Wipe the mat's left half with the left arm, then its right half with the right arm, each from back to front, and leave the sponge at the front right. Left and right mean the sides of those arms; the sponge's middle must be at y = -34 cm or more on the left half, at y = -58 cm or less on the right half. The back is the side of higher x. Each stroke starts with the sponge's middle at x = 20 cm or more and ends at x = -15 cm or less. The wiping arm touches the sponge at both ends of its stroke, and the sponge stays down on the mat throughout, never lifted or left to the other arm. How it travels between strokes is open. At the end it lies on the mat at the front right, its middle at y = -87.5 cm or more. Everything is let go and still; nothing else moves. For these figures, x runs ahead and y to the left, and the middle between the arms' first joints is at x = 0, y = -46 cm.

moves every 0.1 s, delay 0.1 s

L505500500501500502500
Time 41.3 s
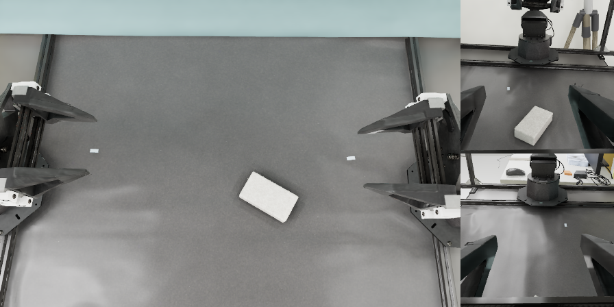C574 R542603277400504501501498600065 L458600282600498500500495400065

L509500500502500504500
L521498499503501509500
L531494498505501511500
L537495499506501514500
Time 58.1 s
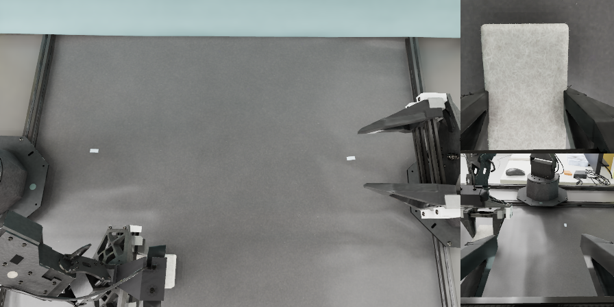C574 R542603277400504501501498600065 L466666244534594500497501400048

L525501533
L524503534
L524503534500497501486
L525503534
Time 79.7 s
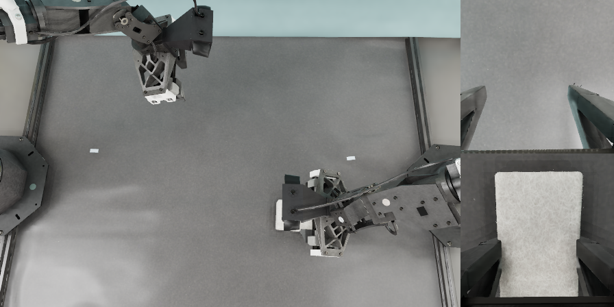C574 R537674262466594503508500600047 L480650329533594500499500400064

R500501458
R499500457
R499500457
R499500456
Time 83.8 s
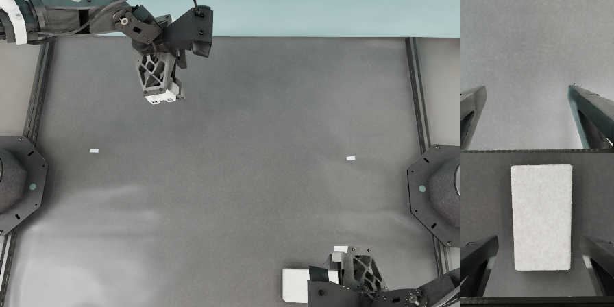C574 R541659232466594503506499600064 L480650329533594500499500400064

hold
hold
hold
hold
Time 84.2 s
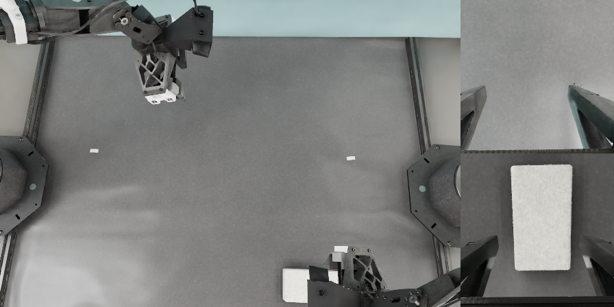C574 R541659232466594503506499600064 L480650329533594500499500400064

done
